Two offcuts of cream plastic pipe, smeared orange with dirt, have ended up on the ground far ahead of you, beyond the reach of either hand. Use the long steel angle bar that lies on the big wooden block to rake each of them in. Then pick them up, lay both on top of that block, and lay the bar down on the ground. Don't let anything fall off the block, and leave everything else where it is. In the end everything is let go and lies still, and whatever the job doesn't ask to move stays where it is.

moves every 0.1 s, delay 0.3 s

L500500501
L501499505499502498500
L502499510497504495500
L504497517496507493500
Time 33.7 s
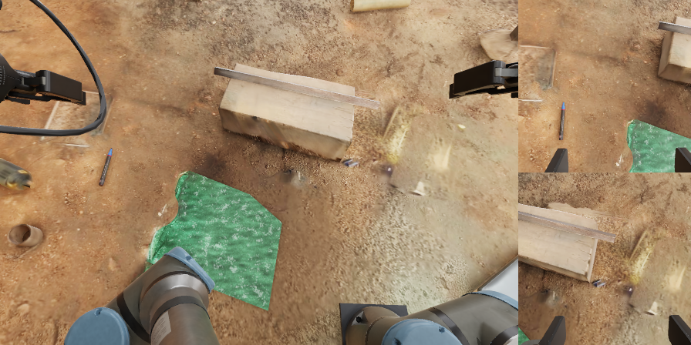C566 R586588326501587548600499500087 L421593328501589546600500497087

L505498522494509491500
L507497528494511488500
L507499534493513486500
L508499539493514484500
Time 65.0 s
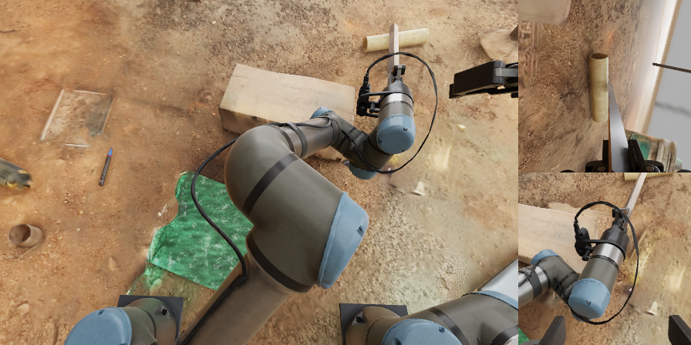C566 R586588326501587548600499500087 L600659402529534589489408539017

L501496484
L501495485
L502495485
L502496485
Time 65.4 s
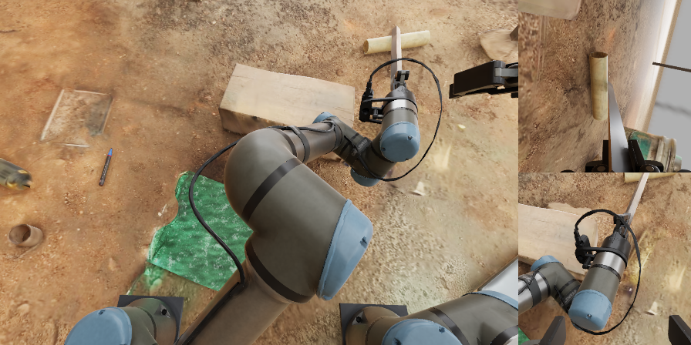C566 R586588326501587548600499500087 L601658397530534589489408539017

L502496485
L501495484
L501495484
L501496484
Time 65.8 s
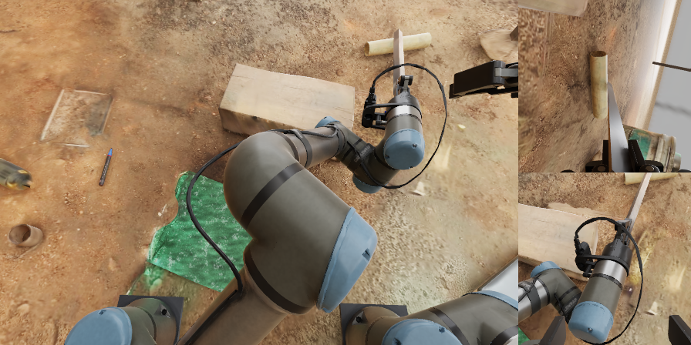C566 R586588326501587548600499500087 L601657392529534589489408539017

L501496485
L502496485
L502495485
L502495485
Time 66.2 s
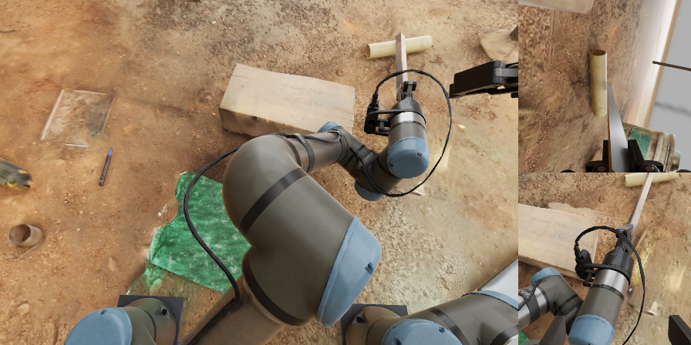C566 R586588326501587548600499500087 L602656386529534589489408539016

L501495484
L501496484
L501496484
L501496485
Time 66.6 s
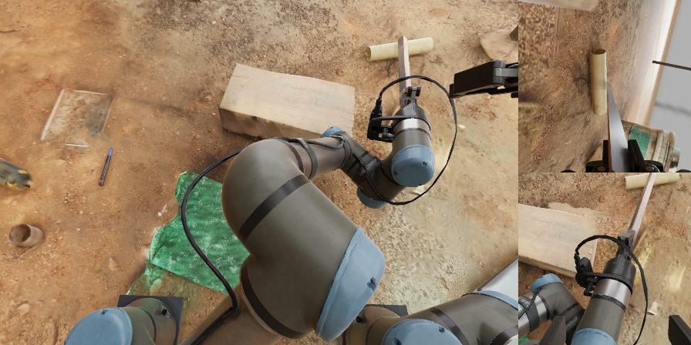C566 R586588326501587548600499500087 L602655382529534589489408539016

L502496485
L502497484
L502497484
L501497484
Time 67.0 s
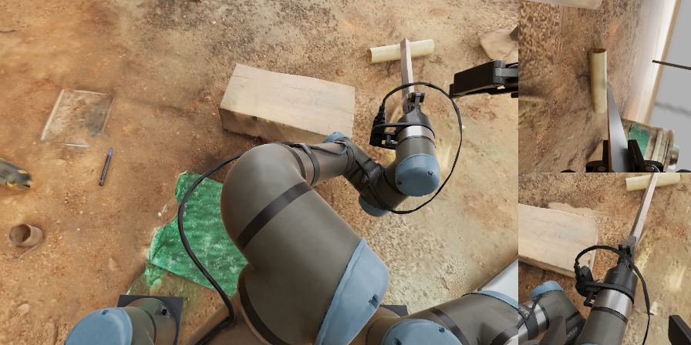C566 R586588326501587548600499500087 L603653376529534589489408539016

L501497485
L502498484
L502499485
L501499489
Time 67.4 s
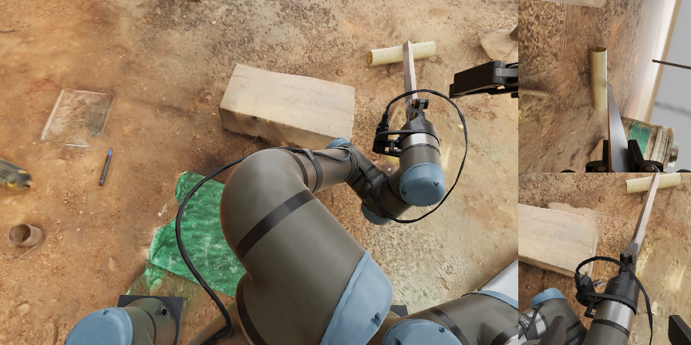C566 R586588326501587548600499500087 L603653370529534589489408539016

L501498491
L501498491
L501498490
L500495492501500500490
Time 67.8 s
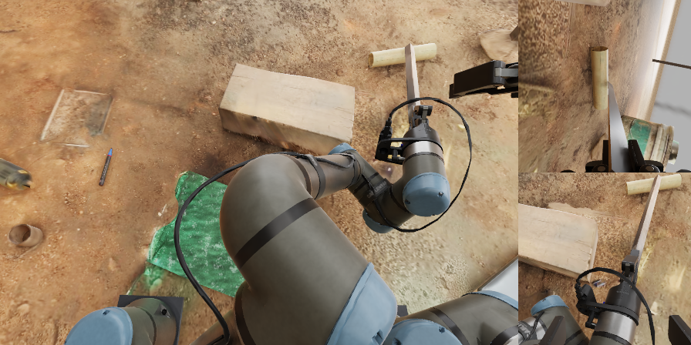C566 R586588326501587548600499500087 L604652366529534589489408539017

L500491493
L500486496503500500490
L500484498504500501490
L500483500505500501490
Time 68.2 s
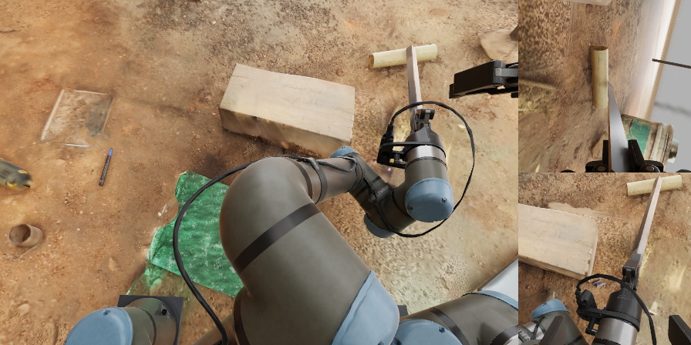C566 R586588326501587548600499500087 L604652363529534589489408538016

L500483500504500500490
L500488500
L500492500
L500495500
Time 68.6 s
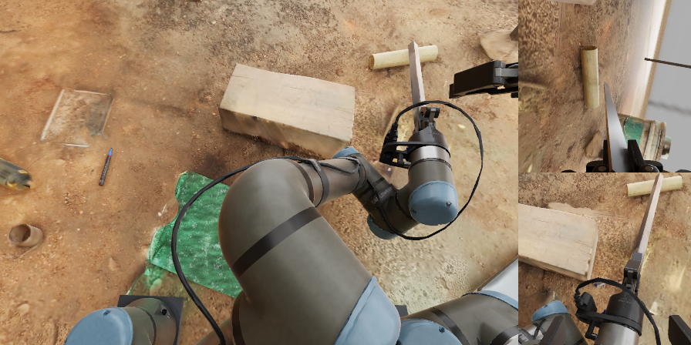C566 R586588326501587548600499500087 L604647362529530591490406534016

L500495500
L500497500
hold
hold
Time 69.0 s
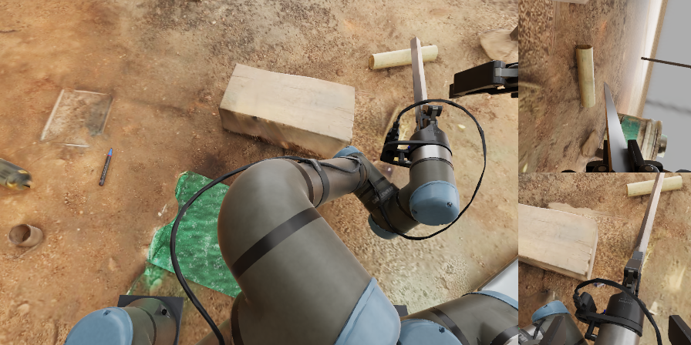C566 R586588326501587548600499500087 L604645362529529591490406533016

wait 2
L498499506
L491499523500500502490
L481499548499499503490
L467499574498499505490
L452499595498498506490
